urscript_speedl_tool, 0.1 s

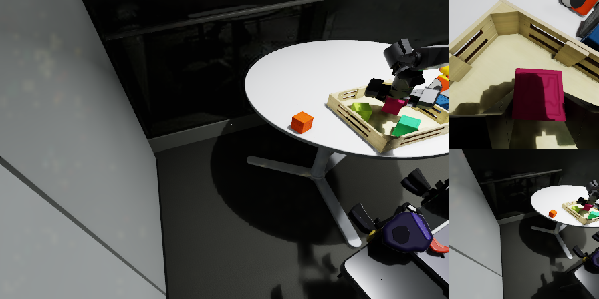R 556 483 658, 37 83 42, 78 -3 -62, 44. Camera 527, -7 71 71, 100 9 0

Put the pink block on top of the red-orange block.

speedl(in_tool([0.076, -0.012, -0.146, 0.01, 0.00, -0.03]), a=5)
rq_move(142)
